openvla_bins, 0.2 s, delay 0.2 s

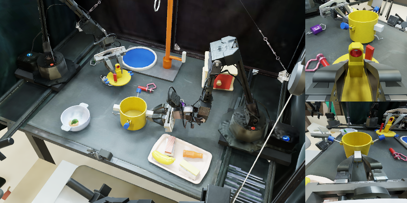R -13 56 1151, -95 -1 30, 22 -72 66, 20. L -158 -134 1273, 42 86 -27, -89 33 -31, 24. Camera 948, 0 -68 -74

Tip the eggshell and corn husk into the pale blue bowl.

128 128 128 128 128 128 0 128 128 128 128 128 128 0
